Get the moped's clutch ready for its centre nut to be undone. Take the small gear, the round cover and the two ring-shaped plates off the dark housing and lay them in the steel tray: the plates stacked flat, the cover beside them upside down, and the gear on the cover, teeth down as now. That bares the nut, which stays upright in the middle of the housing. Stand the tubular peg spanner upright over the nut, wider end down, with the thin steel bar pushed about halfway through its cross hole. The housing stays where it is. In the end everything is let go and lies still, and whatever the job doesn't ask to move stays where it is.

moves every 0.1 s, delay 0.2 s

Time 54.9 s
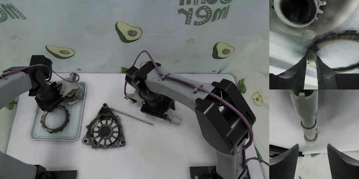C568 R534675294532593484543501590049 L412682304500600499557499418016

R493482499503501506500 L500499500500500500521
R485482498508501515494 L500499500500500500516
R475482498513502524494
R467485496516501532493 L500491503501500500500
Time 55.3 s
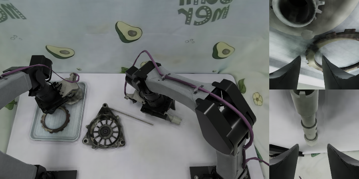C568 R533674294529595485544501590046 L412682303500600498557499418036

R464489491515500535500 L500483506502500500500
R465492487513499536495 L500476508504500500500
R465492485512498536500 L500469514506500501500
R465492485511496535494 L505461516507494501500
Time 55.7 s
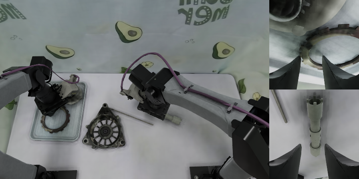C568 R522672295491599508543497590038 L412681300500600493557494418036

R466492484510495534500 L510457517507489501500
R472497485507494529500 L521459516507477501500
R477502485505494524500 L532463515508467501500
R485508487502495515500 L540466513507458502507
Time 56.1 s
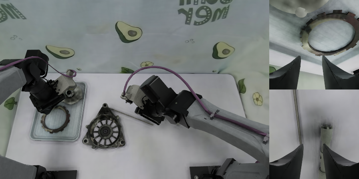C568 R512671294455586524540496592033 L414670301500600493564494423036

R491511488499497509500 L543466511506453501507
R493506492499498506500 L541468511506453501506
R494501494499499504500 L539472510505454501500
R496500494498499503500 L533478509504462501500
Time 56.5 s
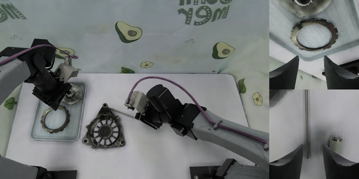C568 R509675292444579524537497593033 L424662302500600494585497448043

R496499495498500503500 L527483510504469501500
R496499496 L518490509503480500500
R496498497 L512495509503488500500
R497498497 L508497508503493501500
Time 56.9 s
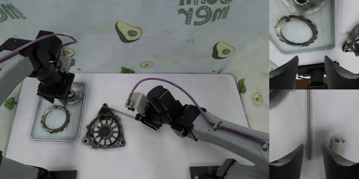C568 R508675291443579524537499593033 L432655302500600497598499482044

R498499498 L507497508502496501500
R499498499 L506497508502498501500
R499498500 L505497508
R499498500 L504497507
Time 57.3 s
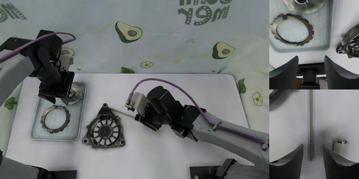C568 R508676290442578523537500593033 L433655303500600497599499488044

L502498504
L500499503
hold
hold
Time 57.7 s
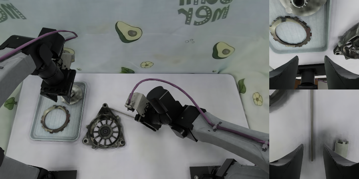C568 R507676290442578522537501593033 L435655304501600498599499488044

hold
hold
hold
hold
